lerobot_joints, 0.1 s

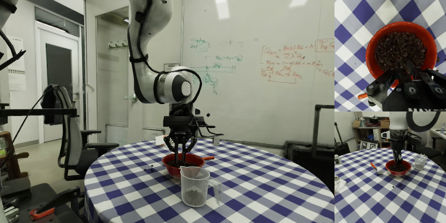R joints -12 30 12 -124 -16 153 -23, 560 12 54, 0 -1 -100, -59 80 -1, 17. Camera 30 -375 298, 76 65 -9, 65 -76 2
{"j1.pos": -12.2, "j2.pos": 30.1, "j3.pos": 12.2, "j4.pos": -124.0, "j5.pos": -15.9, "j6.pos": 153.0, "j7.pos": -23.0, "grip.pos": 19}

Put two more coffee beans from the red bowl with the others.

{"j1.pos": -13.2, "j2.pos": 31.5, "j3.pos": 12.5, "j4.pos": -123.1, "j5.pos": -16.0, "j6.pos": 153.4, "j7.pos": -25.3, "grip.pos": 19}
